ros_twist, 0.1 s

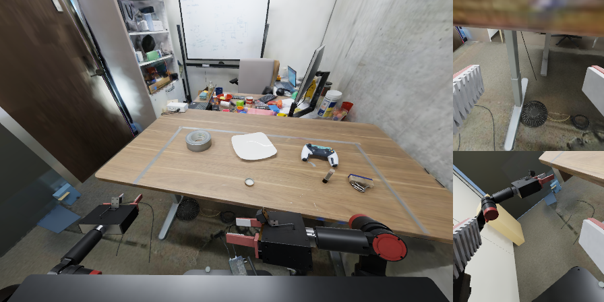R 257 -24 115, 20 94 -29, 73 -33 -59, 70. L 441 409 -40, 94 0 -35, 0 -100 -1, 70. Base. Camera 104 0 514, 75 1 -66, 1 -100 -1

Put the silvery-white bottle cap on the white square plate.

right_twist: {linear: {x: 0.000, y: 0.000, z: 0.000}, angular: {x: 0.00, y: 0.00, z: 0.00}}
right_gripper: {position: 0.070}
left_twist: {linear: {x: 0.000, y: 0.000, z: 0.000}, angular: {x: 0.00, y: 0.00, z: 0.00}}
left_gripper: {position: 0.070}
cmd_vel: {linear: {x: 0.016, y: 0.015}, angular: {z: 0.04}}
